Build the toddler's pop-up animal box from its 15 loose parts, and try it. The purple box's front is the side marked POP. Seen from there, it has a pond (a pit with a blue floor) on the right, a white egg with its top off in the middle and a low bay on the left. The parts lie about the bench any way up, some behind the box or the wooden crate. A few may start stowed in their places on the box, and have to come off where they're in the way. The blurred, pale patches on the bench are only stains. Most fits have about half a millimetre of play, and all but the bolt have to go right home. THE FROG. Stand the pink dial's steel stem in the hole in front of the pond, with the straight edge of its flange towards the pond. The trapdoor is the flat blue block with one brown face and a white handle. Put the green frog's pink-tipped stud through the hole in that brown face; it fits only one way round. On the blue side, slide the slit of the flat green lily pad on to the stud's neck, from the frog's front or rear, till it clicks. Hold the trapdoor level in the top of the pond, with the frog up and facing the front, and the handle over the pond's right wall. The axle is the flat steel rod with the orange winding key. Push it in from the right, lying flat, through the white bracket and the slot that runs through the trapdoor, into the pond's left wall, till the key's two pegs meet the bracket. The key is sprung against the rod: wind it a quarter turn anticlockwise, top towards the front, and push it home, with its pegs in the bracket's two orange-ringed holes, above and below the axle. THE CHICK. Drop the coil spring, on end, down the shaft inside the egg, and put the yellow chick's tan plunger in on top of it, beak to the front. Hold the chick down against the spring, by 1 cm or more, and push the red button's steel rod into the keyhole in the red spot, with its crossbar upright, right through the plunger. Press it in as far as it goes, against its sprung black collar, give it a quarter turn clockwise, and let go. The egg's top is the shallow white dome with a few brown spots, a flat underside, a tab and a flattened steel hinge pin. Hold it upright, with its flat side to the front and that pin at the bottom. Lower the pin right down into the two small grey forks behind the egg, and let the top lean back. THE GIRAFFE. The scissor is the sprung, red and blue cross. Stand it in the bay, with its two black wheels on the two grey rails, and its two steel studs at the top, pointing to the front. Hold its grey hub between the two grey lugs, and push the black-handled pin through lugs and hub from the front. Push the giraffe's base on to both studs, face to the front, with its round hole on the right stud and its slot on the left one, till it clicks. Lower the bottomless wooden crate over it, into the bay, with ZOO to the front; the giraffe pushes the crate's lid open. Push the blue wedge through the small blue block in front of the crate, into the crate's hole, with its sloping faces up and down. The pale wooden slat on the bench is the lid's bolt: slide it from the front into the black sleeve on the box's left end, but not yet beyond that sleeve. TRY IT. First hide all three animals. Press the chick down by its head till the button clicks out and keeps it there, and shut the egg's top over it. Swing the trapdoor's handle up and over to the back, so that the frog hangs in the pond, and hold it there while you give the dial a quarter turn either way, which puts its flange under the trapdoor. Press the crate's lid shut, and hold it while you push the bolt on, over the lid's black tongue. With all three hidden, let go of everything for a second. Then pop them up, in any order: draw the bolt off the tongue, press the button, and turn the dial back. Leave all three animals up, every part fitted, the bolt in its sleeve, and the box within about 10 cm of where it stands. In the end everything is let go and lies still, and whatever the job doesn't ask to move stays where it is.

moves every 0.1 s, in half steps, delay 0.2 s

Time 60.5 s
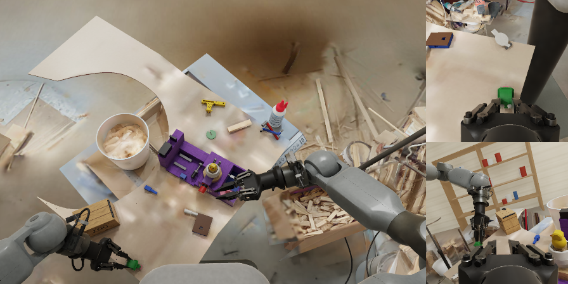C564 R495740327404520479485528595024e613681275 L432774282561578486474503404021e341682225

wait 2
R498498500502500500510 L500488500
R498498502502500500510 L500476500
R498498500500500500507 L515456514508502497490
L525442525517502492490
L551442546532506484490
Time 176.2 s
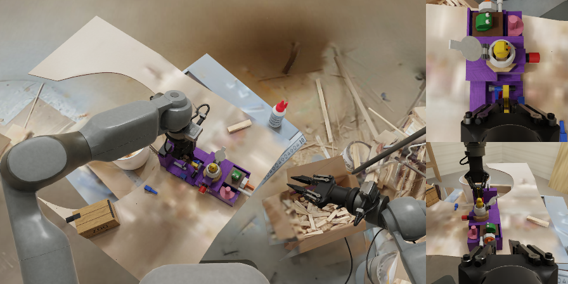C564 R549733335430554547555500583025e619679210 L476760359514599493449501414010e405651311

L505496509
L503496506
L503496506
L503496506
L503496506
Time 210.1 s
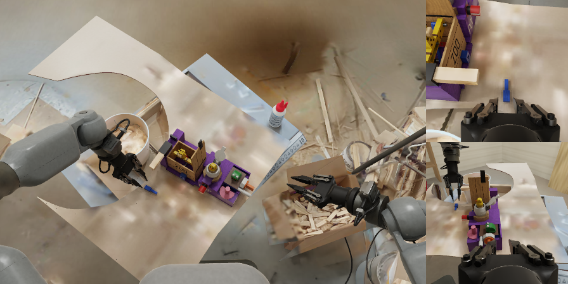C564 R549733335430554547555500583025e619679210 L438771344543588478454500411028e372658295

L505520491
L501510494498500502473
L498508496498500502473
L498506496498500500484
L496504496500500500489
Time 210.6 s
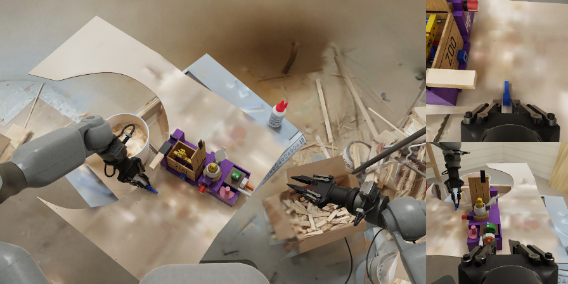C564 R549733335430554547555500583025e619679210 L440776343543588478454500411014e373660297

L496506496500500502489
L498506496498500502489
L498504496
L498504496
L498504496
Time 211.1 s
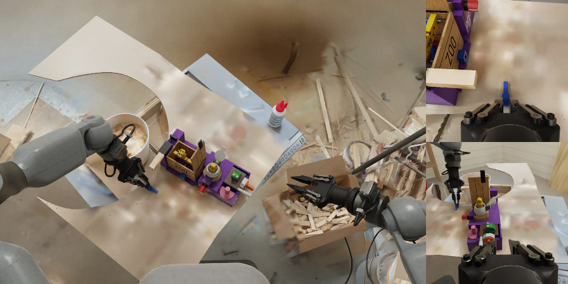C564 R549733335430554547555500583025e619679210 L440776343543588478454500411012e373660297

L498504496
L498504496
L498504496
L498504496
L498504496
L498494496
L498482496
L498466498500488500490
L504454504502476498490
L516464502504452498490
L526476499504432498490
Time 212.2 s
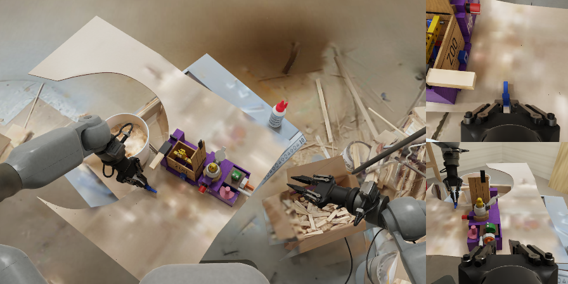C564 R549733335430554547555500583025e619679210 L440772343543588480460499409012e370659294

L546486485502422498490
L567492481504416498490
L582494473504418496490e469536472
L586498468502420496490
L569510474500420496490
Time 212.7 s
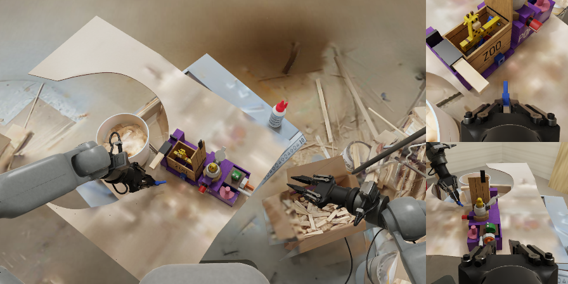C564 R549733335430554547555500583025e619679210 L449769345545588518531504405012e360659282

L555518480502414498490
L538526488500428500490e549518564
L527530493498442502490e557512567
L516522500500474502490
L513508512500494500490
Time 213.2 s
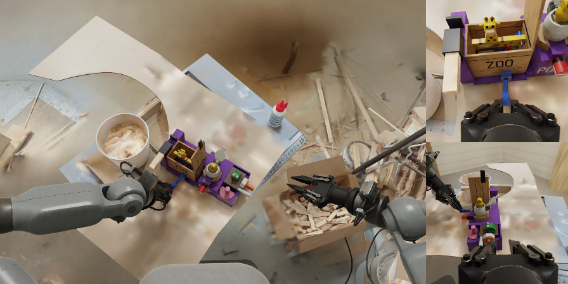C564 R549733335430554547555500583025e619679210 L461772343526586544582504443012e363668289

L505500513
L503498508
hold
hold
L502496502
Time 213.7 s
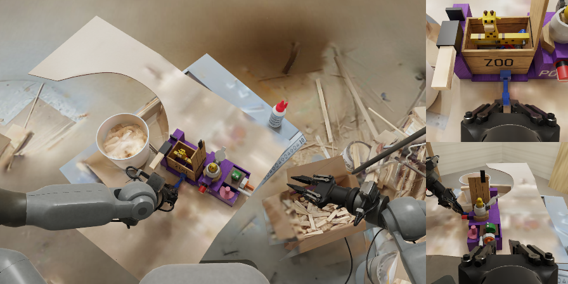C564 R549733335430554547555500583025e619679210 L463775344522586545586505449012e368669294

L502496502
hold
hold
hold
L498498502504500502490
L498496502506500505490
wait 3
L498500502
L500500504
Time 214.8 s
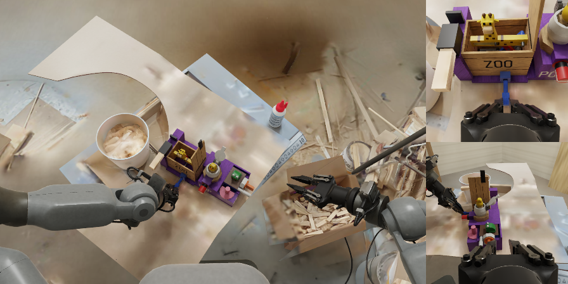C564 R549733335430554547555500583025e619679210 L463774344521586547586507449012e369669295

L502500504
L503500506
L503500506e507488505
L501500506e507488505
L501500506
L503502506
L505500509
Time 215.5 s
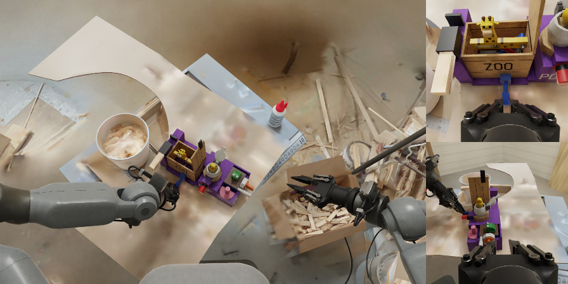C564 R549733335430554547555500583025e619679210 L463774346521586547586508449012e370667296

L505500509
L505500509
L505500509
L505502511
L505502511
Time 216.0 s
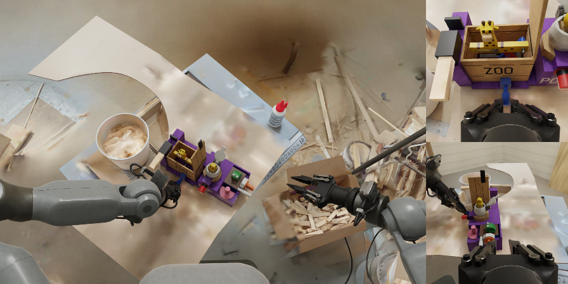C564 R549733335430554547555500583025e619679210 L464774347520586547586508449012e371667297

L505502509
L505502509
L505502509
L505502509
L505500509e509490507
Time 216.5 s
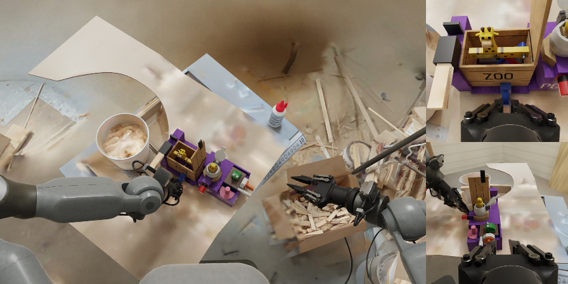C564 R549733335430554547555500583025e619679210 L466774350520586547586508449012e373667298

L503500506e507490505
L500500500
hold
hold
hold
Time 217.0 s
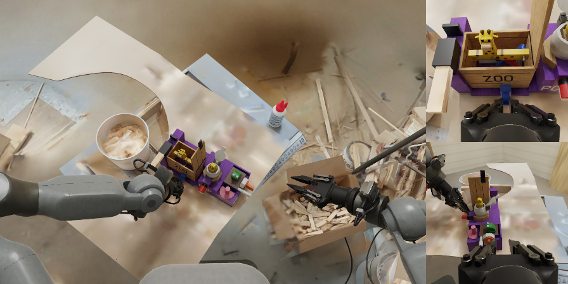C564 R549733335430554547555500583025e619679210 L466774350520586547586508449012e374666299

hold
L502500502
L502500504
L502500504500500502514
L502500504500500502511
L502500502500500500508
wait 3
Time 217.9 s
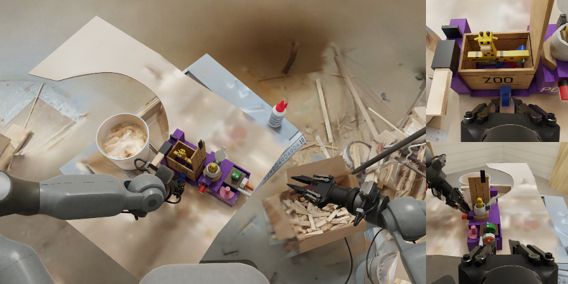C564 R549733335430554547555500583025e619679211 L467774351520586547586508449022e374666299

hold
R483502504501492492483 L498494496
R467504508502482484483 L497486494
R423504519503464470489 L487466488500500496500
R396506528505450458500 L478448483501500490500
R371502536507440453500 L453440474501500470500
R363502541508438451500 L431436472503502454500
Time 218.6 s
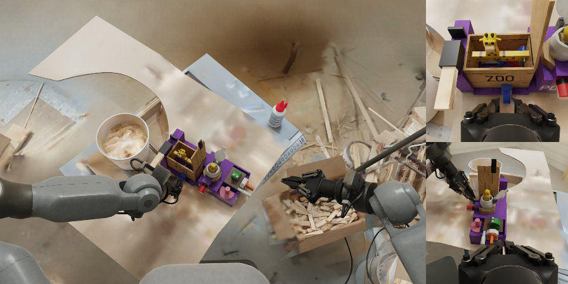C564 R541736337433566535540492591007e620679225 L465770349522586547586506449022e369665293

R355500540506436450500 L401444467506502450500
R355500540506434450500 L397442466510504447500e406562264
R359500536505438452500 L391444467517506458500
R367504533505442454500e354408687 L388442475526508469500
R399502525504456466500e375406625 L390438475526512483500
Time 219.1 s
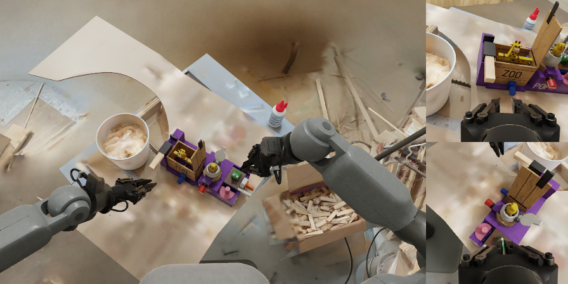C564 R512738347459591508481483597007e611677277 L444753341557565550578474443022e344674247

R435500519505472474500 L388438477525514495500
R471498509502486486500 L395432484527518511500
R488498503500494496500 L399438486527520525500
Re493460495 L426448492521516527500
Re493450491 L450464496516512522500
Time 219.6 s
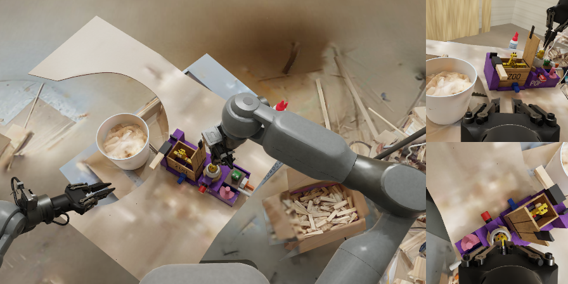C564 R494739351480598501452489587007e588663302 L418738333569551551565486426022e344690211

R506498505 L478482499507506511500
L492492503
hold
hold
hold
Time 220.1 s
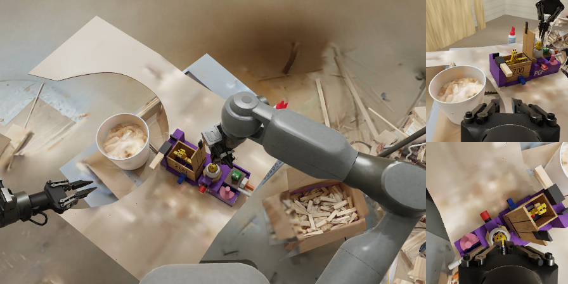C564 R494739351480598502452488587007e587658302 L409732331566555551561500421022e346693207

hold
hold
hold
hold
hold
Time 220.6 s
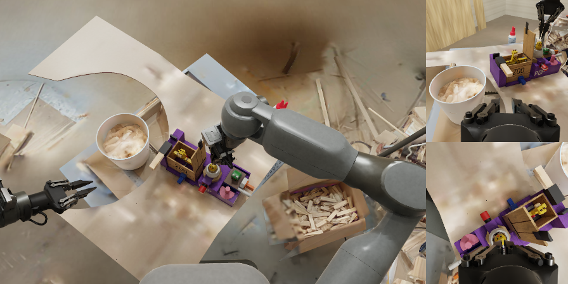C564 R494739351480598502452489587007e587657302 L409732331566555551561500421022e346693207

R502504500
R502508500
R502510498e494478495
R502512498e493472495
R506510501
R502506500
R500508498
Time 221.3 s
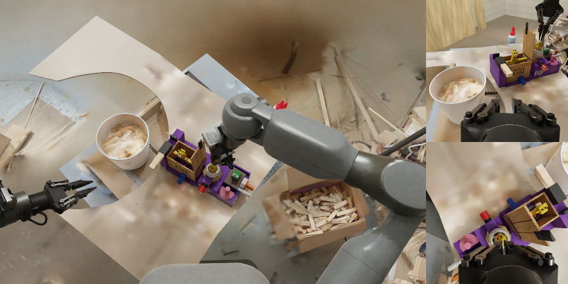C564 R494741351479598502452488587007e586654301 L409732331566555551561500421022e346693207

R500510498e490478499
R500512498e490474497
R504510498
R502510498
R502512496
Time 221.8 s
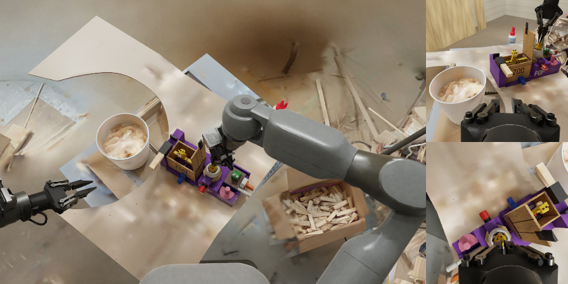C564 R494743352479598502452488587007e585651301 L409732331566555551561500421022e346693207

R500514498
R502514496e492486501
R502516496e490484501
R504512498
R502512498
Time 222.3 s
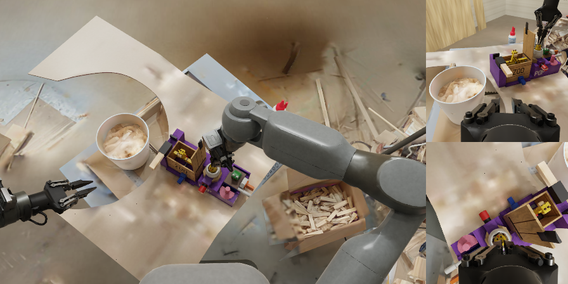C564 R494745352479598502452488587007e584650301 L409732331566555551561500421022e346693207

R502512498
R502514496
R502516496
R502516496e492492503
R502516496e492490503
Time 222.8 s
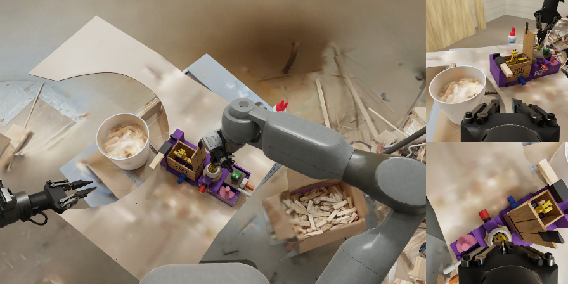C564 R494746352479598502452488587007e584649301 L409732331566555551561500421022e346693207

R504512498
R502512498
R502514498
R502516496
R502516496
